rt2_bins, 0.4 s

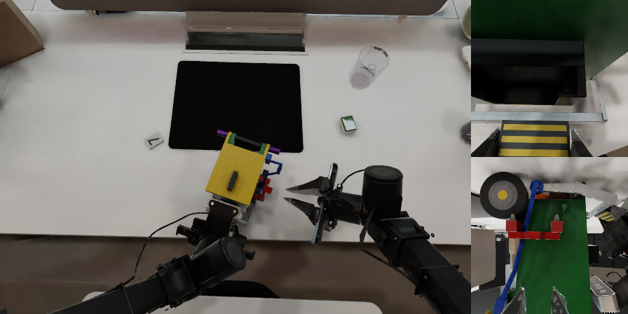R 300 -118 116, 27 87 -42, -96 29 0, 20. L 243 25 39, 62 -21 -76, -30 -95 2, 47. Camera 143 -4 756, 35 1 -94, 4 -100 0

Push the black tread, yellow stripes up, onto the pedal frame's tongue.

0 128 128 128 128 128 128 199 128 128 128 128 128 128 72
